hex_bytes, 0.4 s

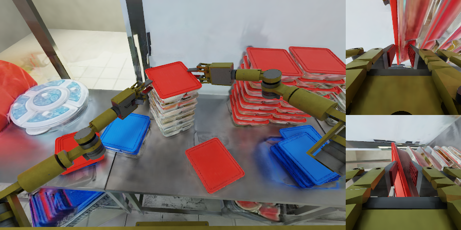R 93 480 688, -80 32 50, 27 95 -16, 26. L -108 486 600, 54 6 84, -4 100 -5, 28. Base. Head 0 49. Camera 810, 0 76 65, 100 0 0

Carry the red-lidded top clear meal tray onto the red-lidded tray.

7CB6DA6DA80A7EF7EDBE089B6C77AD7EF7F07FEB53800800800800800
